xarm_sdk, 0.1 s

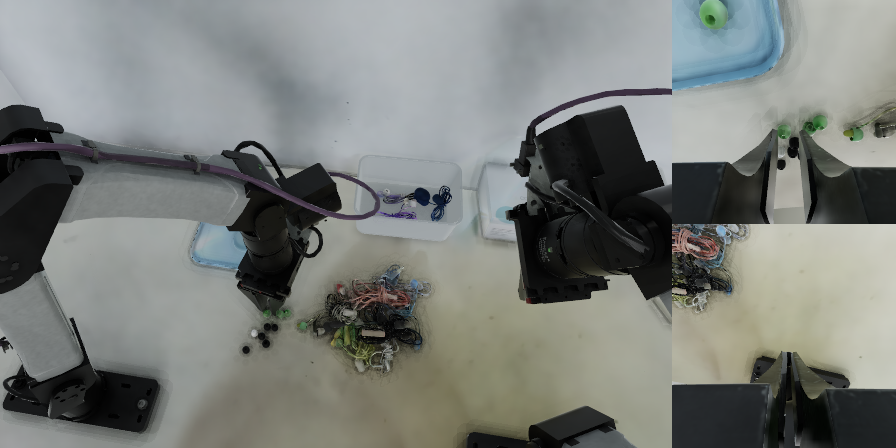R 162 -235 201, 39 11 -91, 26 -97 0, 4. L 170 86 21, 3 -2 -100, -21 -98 2, 17. Camera -107 -58 715, 53 8 -85, 16 -99 0
right.set_servo_cartesian([162.3, -234.8, 200.8, 180.0, -24.1, 15.1])
right.set_gripper_position(35)
left.set_servo_cartesian([170.2, 86.0, 20.7, 179.0, -1.7, -12.2])
left.set_gripper_position(168)

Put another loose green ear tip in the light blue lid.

right.set_servo_cartesian([162.2, -234.9, 201.0, 180.0, -24.1, 15.1])
right.set_gripper_position(0)
left.set_servo_cartesian([166.7, 90.5, 9.1, 180.1, 0.1, -12.2])
left.set_gripper_position(161)
